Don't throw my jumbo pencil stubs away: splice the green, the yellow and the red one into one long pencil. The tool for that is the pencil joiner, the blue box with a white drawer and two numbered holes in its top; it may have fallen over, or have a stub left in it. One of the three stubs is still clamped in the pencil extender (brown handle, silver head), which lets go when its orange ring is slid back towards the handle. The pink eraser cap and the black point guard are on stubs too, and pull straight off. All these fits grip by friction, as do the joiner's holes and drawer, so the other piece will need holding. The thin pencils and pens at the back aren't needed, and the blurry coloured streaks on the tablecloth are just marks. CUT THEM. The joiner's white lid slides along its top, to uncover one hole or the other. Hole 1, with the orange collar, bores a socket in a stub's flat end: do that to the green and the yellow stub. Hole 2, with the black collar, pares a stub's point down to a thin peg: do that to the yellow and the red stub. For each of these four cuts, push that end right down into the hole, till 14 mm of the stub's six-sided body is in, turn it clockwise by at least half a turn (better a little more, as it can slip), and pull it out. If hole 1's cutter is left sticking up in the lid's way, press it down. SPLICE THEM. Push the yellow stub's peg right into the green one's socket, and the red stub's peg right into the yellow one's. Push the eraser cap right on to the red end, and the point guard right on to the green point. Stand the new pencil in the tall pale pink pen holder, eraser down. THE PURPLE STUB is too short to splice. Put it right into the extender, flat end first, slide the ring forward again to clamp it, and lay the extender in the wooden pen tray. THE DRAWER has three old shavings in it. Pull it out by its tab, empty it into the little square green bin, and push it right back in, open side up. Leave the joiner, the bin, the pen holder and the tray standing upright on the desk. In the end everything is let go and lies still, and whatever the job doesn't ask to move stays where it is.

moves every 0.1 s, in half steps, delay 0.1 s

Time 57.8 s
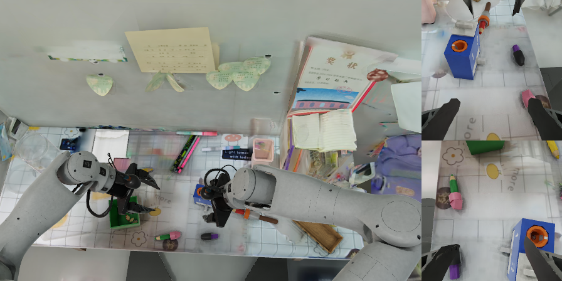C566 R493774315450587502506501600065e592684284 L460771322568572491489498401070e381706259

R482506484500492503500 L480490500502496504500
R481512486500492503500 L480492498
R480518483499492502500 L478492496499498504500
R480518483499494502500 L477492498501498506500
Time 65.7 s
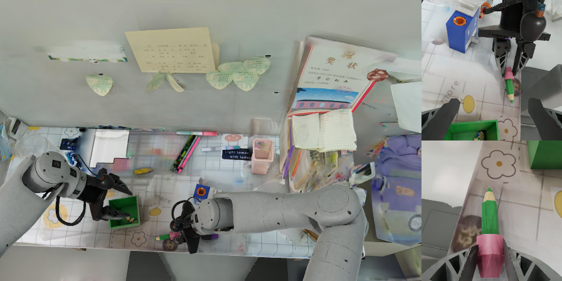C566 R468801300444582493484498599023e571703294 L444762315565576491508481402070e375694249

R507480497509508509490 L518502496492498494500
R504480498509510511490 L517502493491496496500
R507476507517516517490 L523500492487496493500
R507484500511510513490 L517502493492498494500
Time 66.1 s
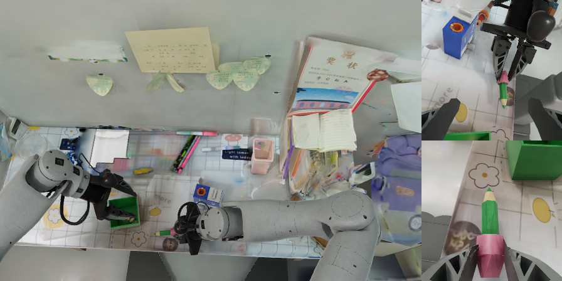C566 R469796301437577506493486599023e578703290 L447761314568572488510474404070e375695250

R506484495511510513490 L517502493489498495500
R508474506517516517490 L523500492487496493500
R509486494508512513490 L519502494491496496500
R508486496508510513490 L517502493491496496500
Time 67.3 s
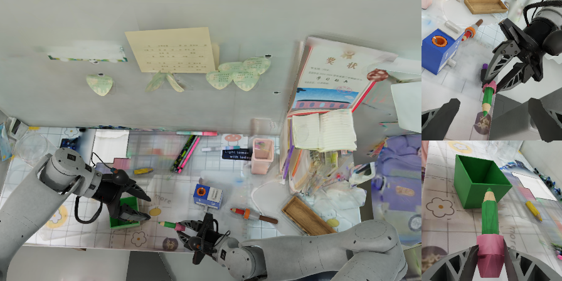C566 R473784304424547544527461588023e591711276 L458760311576561479512454412070e378701254

R509488501509510511490 L515504493492498497500
R507488500510510510490 L516504492492498497500
R509492501509508509490 L513504492494500498500
R507492500506508509490 L512506494
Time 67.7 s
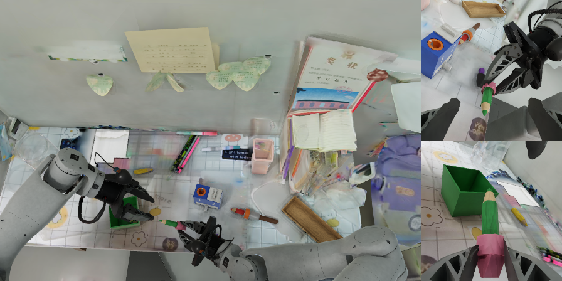C566 R474781304423537552536457583023e592714274 L460761311578559477512451414070e378702255

R508494503507508507490 L509506494e501494506
R506492502507506507490 L508506496e499492504
R506494502505506506490 L507504497
R504494501505506506490 L508502496
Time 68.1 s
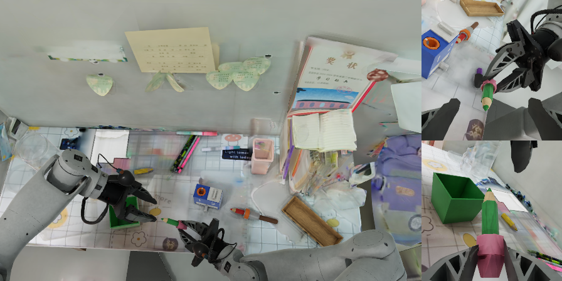C566 R475779305424530558542455579023e592717272 L461762310578558477512450414070e379702256

R504494501505506506490 L509504494
R503496500504504505490 L506504495
R502496501504504505490 L509504494
R503492502505504506490 L510504493497500498500
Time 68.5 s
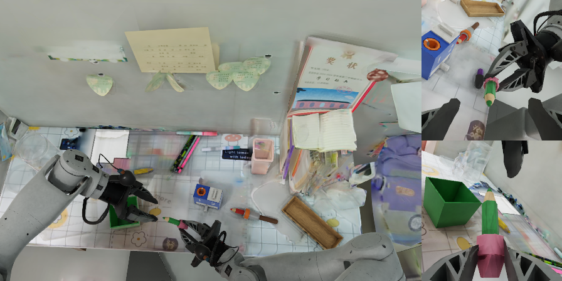C566 R476778305425525562547454575023e592718271 L462762311578558477512450414070e379702257

R502492501505504506490 L510506493
R503492502505506506490 L510508493
R503492502507506507490 L509506494
R503490502507506507490 L510506493
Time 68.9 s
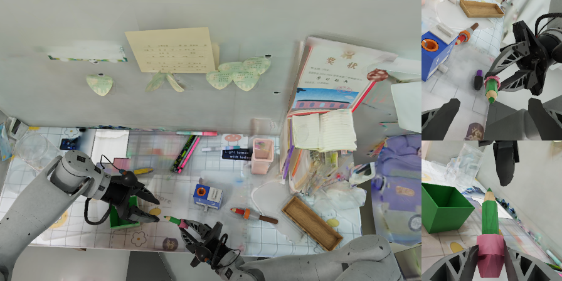C566 R477776305427519565552453572023e591720270 L463763310578558477512450414070e379703257

R502494501505504504490 L507504493
L506504492
L505502494
L504502495
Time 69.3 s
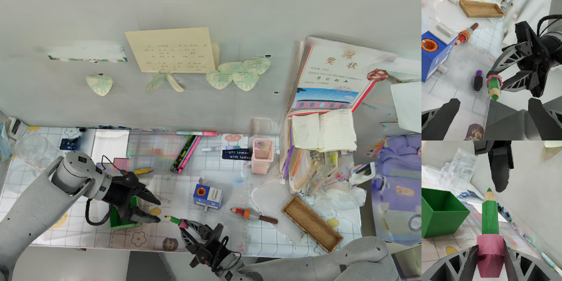C566 R477775305428515567554453569023e590722270 L464763310578558477512449414070e379703257

L504502495
L504502495
L504502495
L504502495
L504502495
L504502495
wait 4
L508508496500498500462
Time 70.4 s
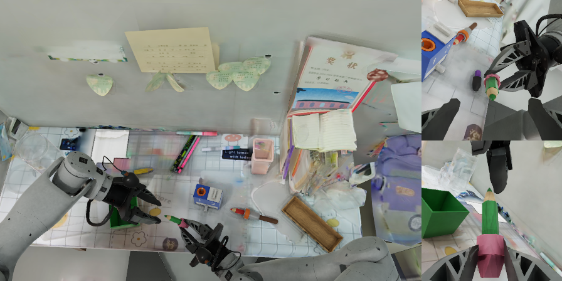C566 R477775305428515567555453569023e590722270 L464763309578557476511449415070e379703257

L515514493501496498462
L515514489500498497476
L515514489500498497495
L512510494
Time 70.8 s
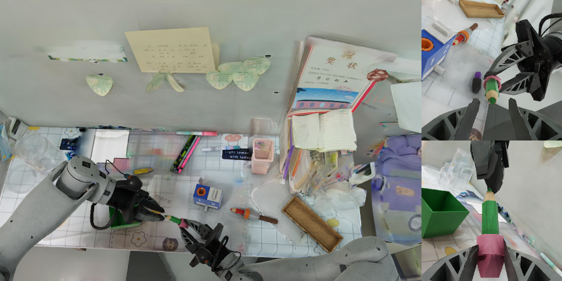C566 R477775305428515567555453569023e590722270 L467766308579557478513449415033e379704256

L510508493
L511508495
L514508495
L512508497
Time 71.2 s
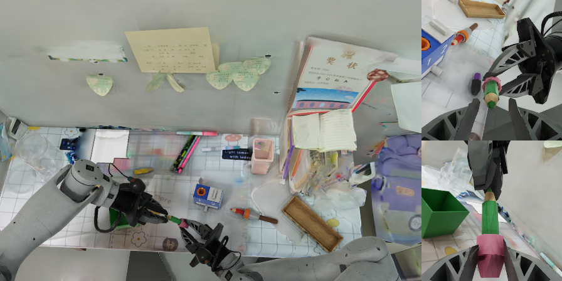C566 R477775305428515567555453569023e590722270 L469768307580556478513449415033e379705256

L510506497
L510506497
L507504497
L507504497
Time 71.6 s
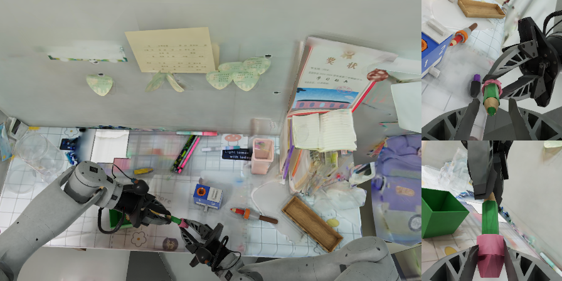C566 R477775305428515567555453569023e590722270 L471769307580556478513449415033e380706257

L507506497
L510506497
L510506497
L507506497
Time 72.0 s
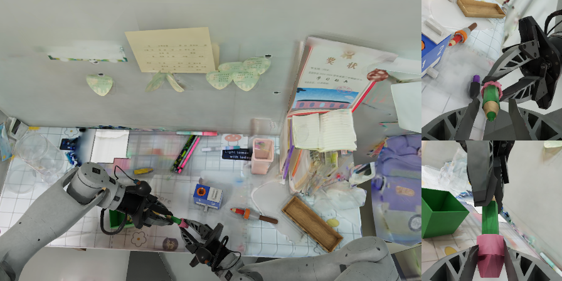C566 R477775305428515567555453569023e590722270 L473770306580556478513449415033e380707257

L507506497
L507506497
L507506497
L507506497
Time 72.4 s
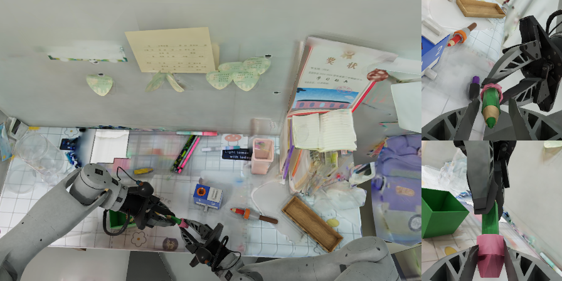C566 R477775305428515567554453569023e590722270 L474771306580556478513449415033e381708257

L506504499
hold
hold
hold
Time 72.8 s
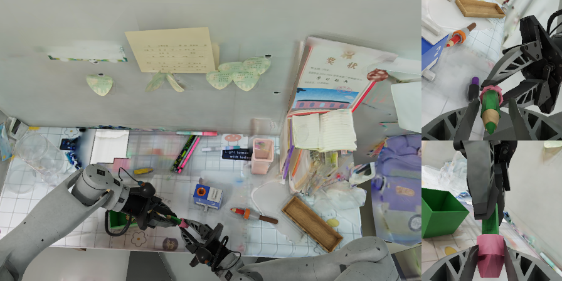C566 R477775305428515567554453569023e590722270 L475771306580556478513449415033e381708257

hold
L498502499500500500468
L500500500500500500468
L500500500500500500482
L500500500500500500486
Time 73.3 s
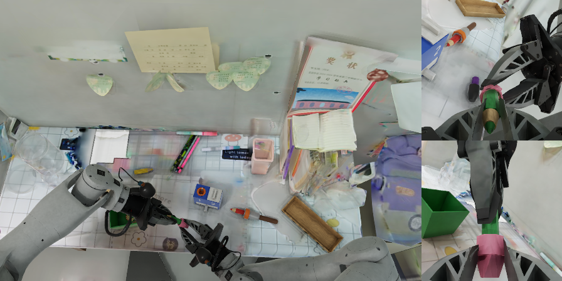C566 R477775305428515567554453569023e590722270 L475771305580556478513449415015e381708257

L500500500500500500486
L500500500500500500486
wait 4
L492494501
L484488505
L471480509
L463474513
L475482511
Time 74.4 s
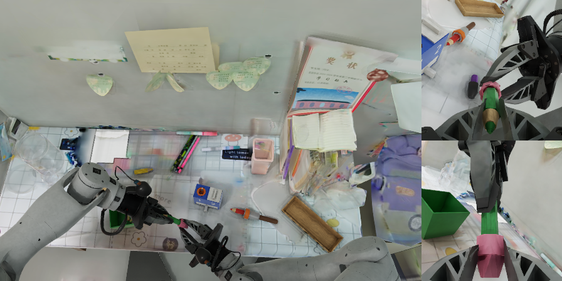C566 R477775305427515567554453569023e590722270 L472769306580556477512448415015e380707257

L490492510
L498496503
L498496503
L498496503
L499496504
L499496504
L499496504
L499496504
L499498504
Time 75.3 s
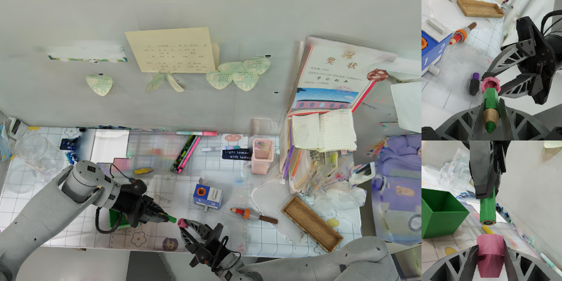C566 R477775305428515567555453569023e591721269 L470768307580556478513449415016e380705256

L499498502
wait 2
R528492498499498494490
R557482497497494490490
R551482498497496490490
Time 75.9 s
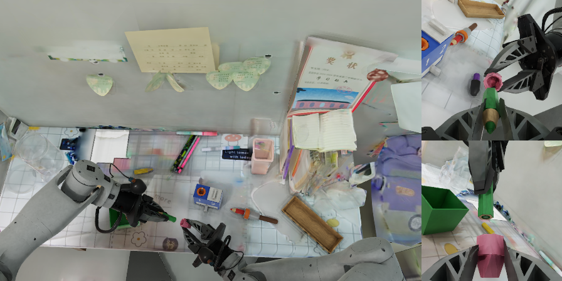C566 R481774305427518566552452570023e594718268 L469768307580556478513449415016e380705256

R550478496499496492490
R557476492498494489490
R553480499499496492490
R550478496499496492490
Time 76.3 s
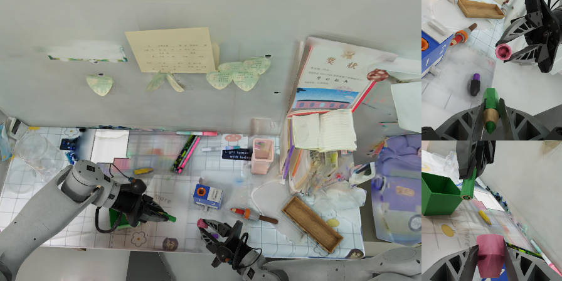C566 R492771304427524564546449573023e604707261 L469768307580556478513449415016e379705256

R559476493498494489490
R550478496499496492490
R522486501532486469490
R501494498567472445490
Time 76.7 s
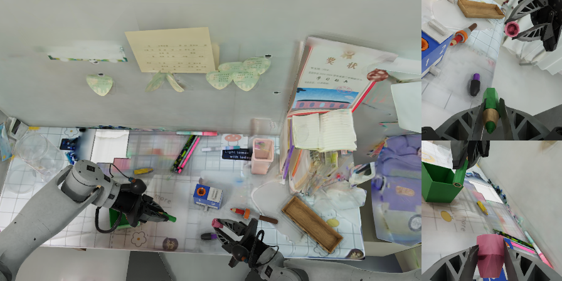C566 R502767304427530561537442573023e611697251 L469768307580556478513449415016e379705256

R498498499578468436490
R497500498578468436490
R498500499576468436490
R497502498577468435490
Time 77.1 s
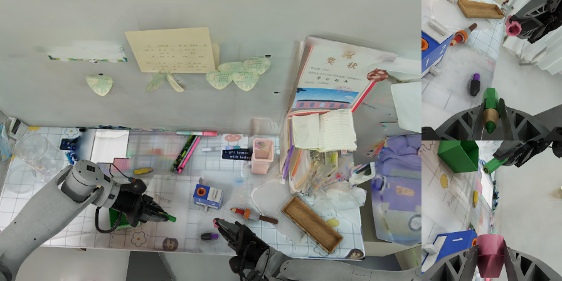C566 R502767304427530561487406530023e610696253 L469768307580556478513449415016e379705256

R497500498578468436490
R495498496577468437490
R498500499576468436490
R497500498577468435490
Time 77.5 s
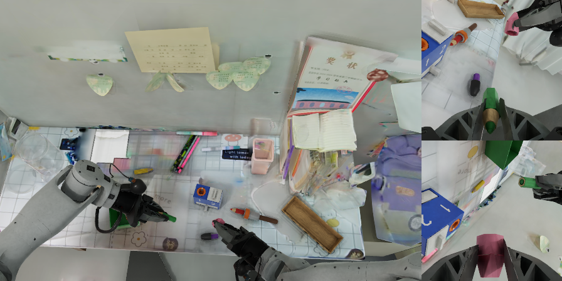C566 R502767304427530562443424469023e608693259 L469768307580556478513449415016e379705256

R498500496578468436490
R498498496582464434490e492492514
R492520494548468444490e493490513
R490540497514476456490
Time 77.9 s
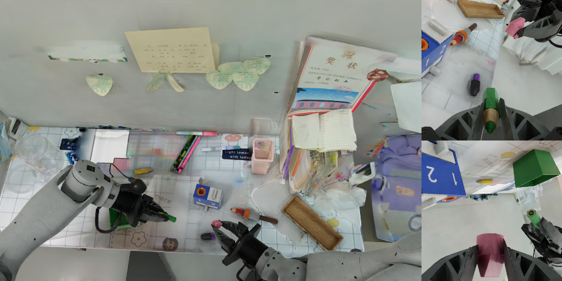C566 R502768303426532560433480428023e604689268 L469768307580556478513449415016e379705256

R466544495498478469490
R457552494494478471490
R471530496497486483490
R465528497497492490490
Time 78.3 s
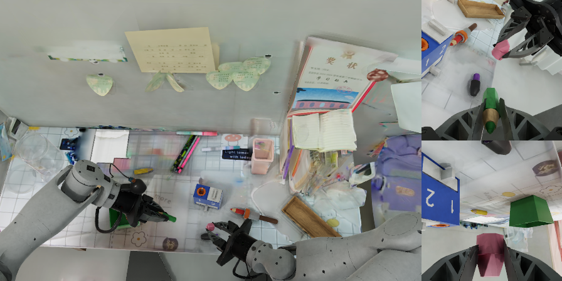C566 R497777302428549549442495419023e598688276 L469768307580556478513449415016e379705256

R452542495497492488490
R452534495497490490490
R454534496497492493490
R447540499499492492490
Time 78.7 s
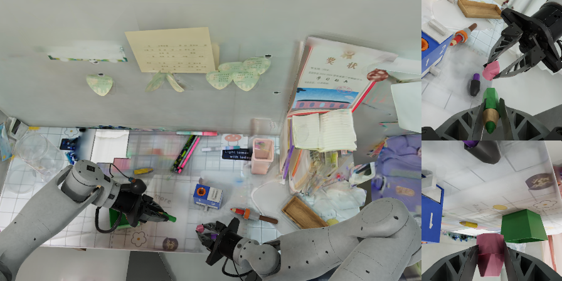C566 R489784302429555545445497416023e590691284 L469768307580556478513449415016e379705256

R437542494497490490490
R436542496499492492490
R440540498497492493490
R446538496497494493490
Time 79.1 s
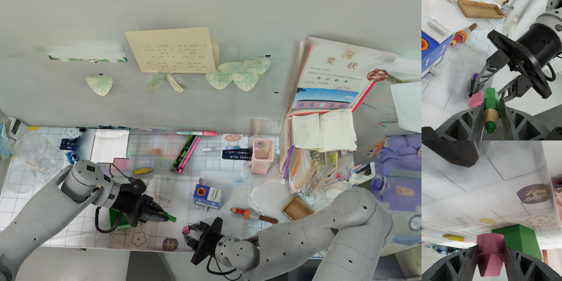C566 R477793302431560540449499414023e579698291 L469768307580556478513449415016e379705256

R457528498499496494490
R469528495
R482528497500496497490
R488526496
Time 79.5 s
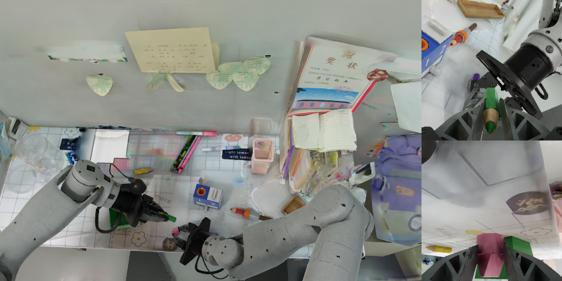C566 R470799302432563538451500413023e571703294 L469768307580556478513449415016e379705256

R490518497
R494516495
R495514496
R495514496
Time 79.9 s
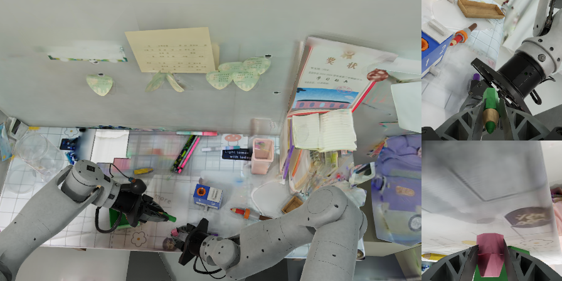C566 R469803302432563538452501412023e568706294 L469768307580556478513449415016e379705256

R496514495
R497514493
R499514494
R498508496
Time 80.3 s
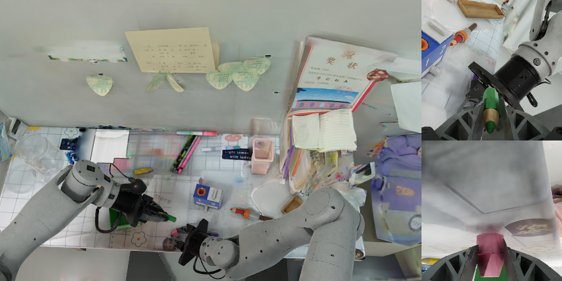C566 R469805302432563538452501412023e568707294 L469768307580556478513449415016e379705256

R498502496
R496500495
R496500495
R498500496
R498500496
R498500496
R498502496
R498502496
R498500496
R498500496
R498500496
R498500496
R498500496
hold
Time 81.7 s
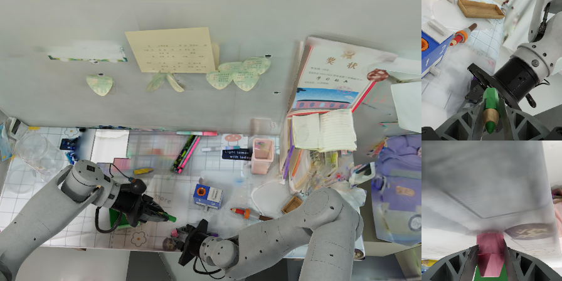C566 R468806302432563537452500412023e567708294 L469768307580556478513449415016e380705256

hold
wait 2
R500500500500500500522 L509502509496502505490
R500500500500500500522 L515504516490504510490
R500500500500500500516 L524504522489504512490
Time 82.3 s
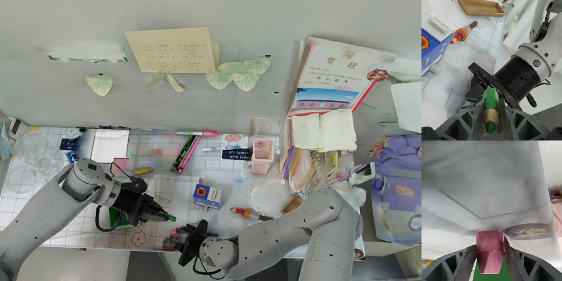C566 R468806302432563537452500412035e567708294 L470768307578557476514447416016e380706258

L519502518491502509490
L519502518491504509490
L520506520489504512490
L525502523489504512490
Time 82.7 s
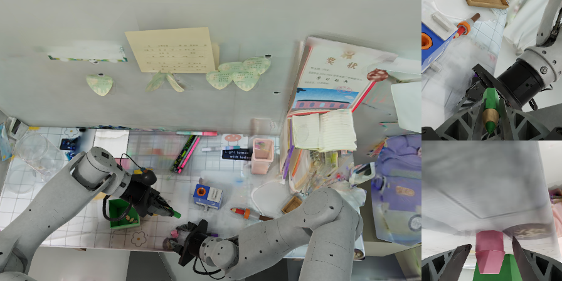C566 R468806302432563537452500412043e567708294 L473769311573561470516441421016e385709265

L519500518491504509490
R509494494 L515502516495504506490
R519486491 L512504514494502508490
R525482493 L514502515493502510490e520482537
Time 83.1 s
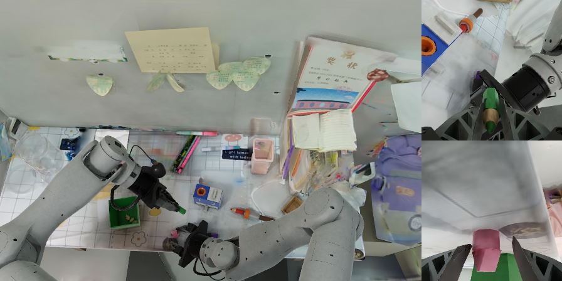C566 R469805301432563537453500412043e568707294 L477769314569563464518438424016e390711272

R524480495 L514502515494504508490e521478540
R522480494 L513502517496504509490
R517488497 L509500511497502508490
R519492504498502503500 L509502509498502506490
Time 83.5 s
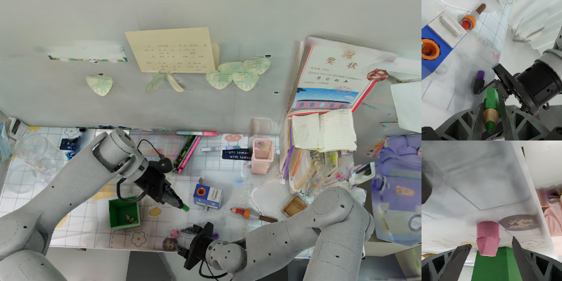C566 R473802299432563537453500412043e572704293 L479770316564566460520435426016e394708279

R525490510496502505500 L507504510498504506490
R531490512495504504500 L510504510498504506490e518474530
R529488511496504505500 L510502510497502508490e518470530
R529488511496502505500 L505500514499504509490
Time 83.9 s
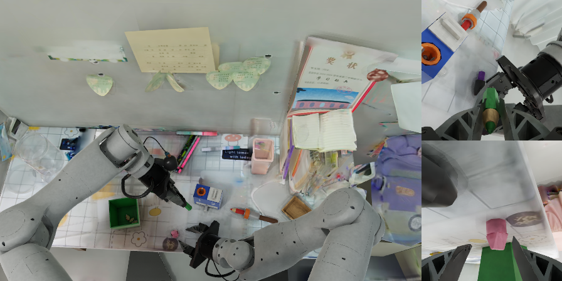C566 R477800300430562536452496412043e577701292 L481770317561567457521435427016e397706283

R529488511495502504500 L508500513500504507490
R528488513 L507502510500504507490
R528490513496504505500 L509502509500504507490e518476523
R527490514495504506500 L509504509500504507490e517470525
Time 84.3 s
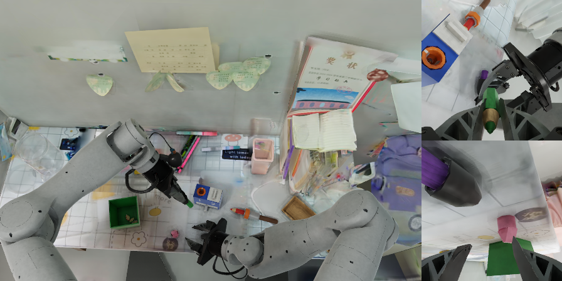C566 R482797301429561534451492413043e582698290 L482770319557569455522435427016e400703287

R530492517495504504500 L505502511503504507490
R529490518495504504500 L505502511503504507490
R530490517495504506500 L506502509501504508490
R532492518495504506500 L507502507501504508490
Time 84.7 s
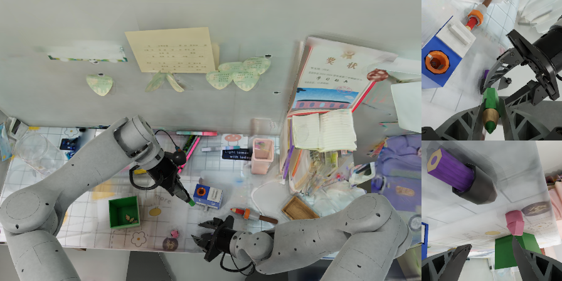C566 R487795303427559533450486414043e587695287 L484771321552572454523436427016e403699291

R532494518495504504500 L509502509503504507490e520470520
R523494516 L505502506e516468519
R523492516496504505500 L500500510504502505490
R525492516493504507500 L501500508504502505490
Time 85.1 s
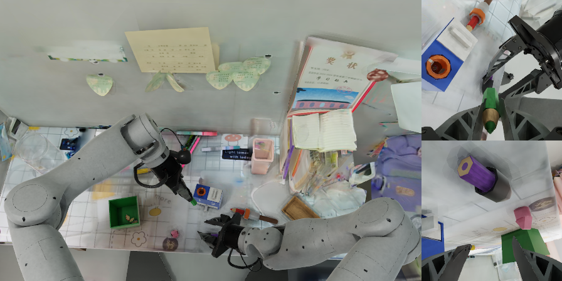C566 R492794305425558532450482415043e591693284 L485771322549574454524438426016e407695294

R529494521494506505500 L504502505504504505490
R528492523495506506500 L501504506503504507490e517478515
R529492521494504505500 L503504507503504507490e517474515
R532492521494504505500 L501502508504504505490
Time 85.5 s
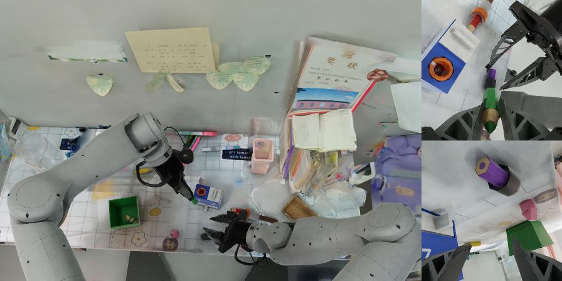C566 R497792308423556531449475418043e594691281 L486771322546576454524439424016e409693296

R523494516496504505500 L503500507
R523496516494504505500 L501502506504502505490
R523492519493504507500e506490495 L502502504505504506490e513476509
R528492526494504505500 L504500505506506505490e516472512
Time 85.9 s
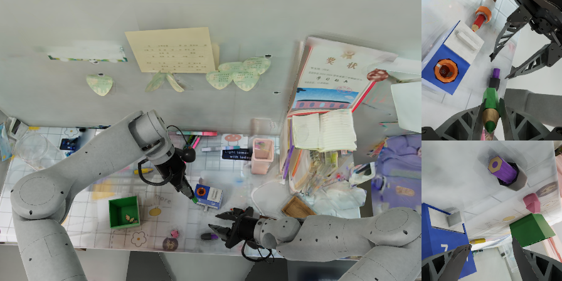C566 R501791310421554529449468420043e597690278 L486772324543578455524442422016e411691297

R528494523493504507500 L503500507505506506490
R530494524493506507500 L504500505505504506490
R525494523494504505500 L504502505504504505490
R521494522493504507500 L502502504506506505490
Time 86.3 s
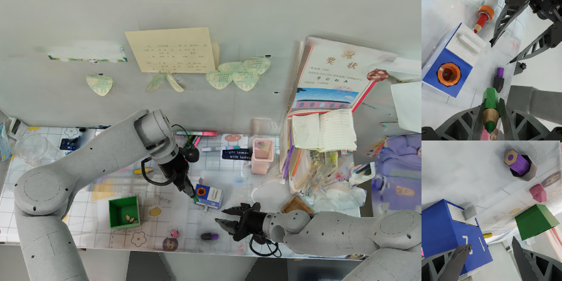C566 R505789313419551528449461423043e598689277 L487772324539581456523445420016e413687299

R522494528490504507500 L503502507508506506490e517474510
R524496528489504509500 L504502505507506507490e520470510
R523494529490506510500 L503500507507506507490
R524496525490506507500 L504500505506506505490
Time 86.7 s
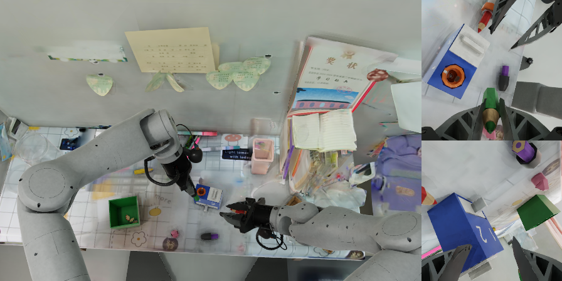C566 R509788318416548525451452428043e599689276 L488772325535584458522450417016e416684300

R517498527489504509500 L502502504508506506490
R514500532487504511500 L502502504510508507490e518474506
R511502530486504509500 L504502505510508507490e521468508
R508502526489504509500 L503500507511508508490
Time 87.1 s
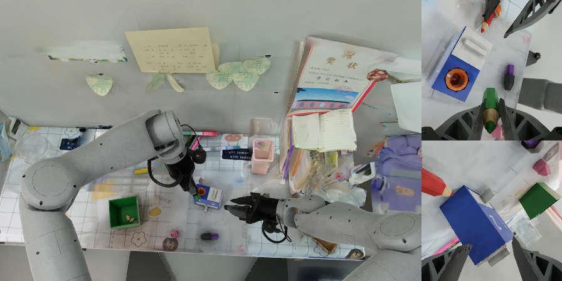C566 R512788323413544523453442434043e598691276 L488772326530587462520455413016e418681301

R506502519493502507500 L502500504506506505490
R505502511456520513500 L502500504511510508490
R501500506419540520500 L503504510521514512490
R500496503409544523500 L509500509522518514490e526462504
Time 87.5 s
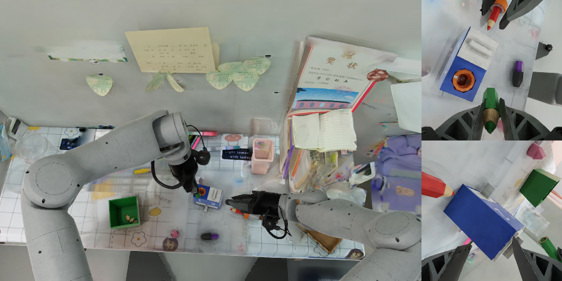C566 R513788326412542522452423457043e597693277 L489773328523592468517463409016e421677302

R502498501409544523500 L509500509522518514490e531458505
R502498501411544524500 L507498510524518515490
R502498501411544524500 L507500507525518513490
R503498502409544523500 L506502509523518512490
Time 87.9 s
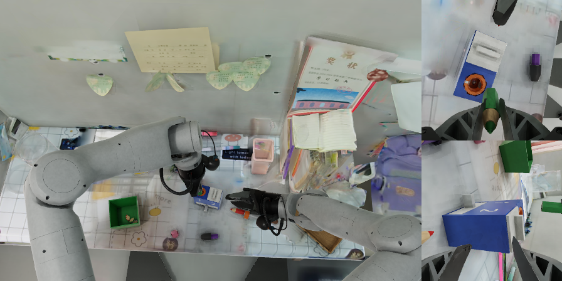C566 R513788325412542522466412532043e598694276 L490773330511598481509480402016e426671302

R503498502409544523500 L507500507521516512490e532468501
R502498501422538520500 L507502507516512509490e534466500
R498498499435530518500 L504506505511510508490
R498496499444526516500 L498508506510508507490
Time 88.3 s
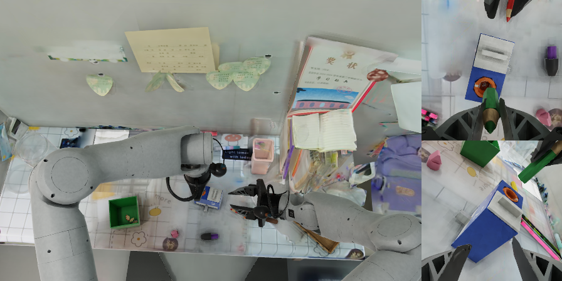C566 R513788326412542523496446584043e598694276 L492774331504600493500493400016e430667302

R501500498464516509500 L499506502506506505490
R502498501479510505500 L499506502505502504490e521480498
R500498503479510505500 L498508503e527476497
R500500503476512505500 L498508503
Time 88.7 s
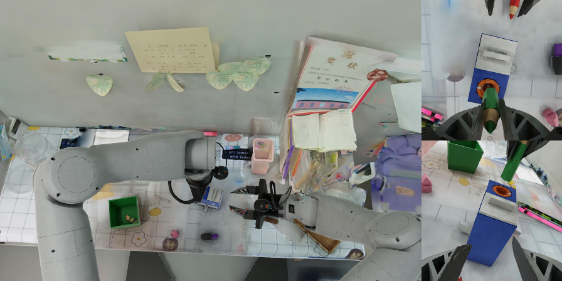C566 R513788325412542522510470595043e597693277 L492775331502600497498497400016e433665303

R500500503476512505500 L498508503503502502490
R500500500475512507500 L499508504
R500498500475512507500 L499512502502502501490e520490500
R502500501476512505500 L499514502e526488499
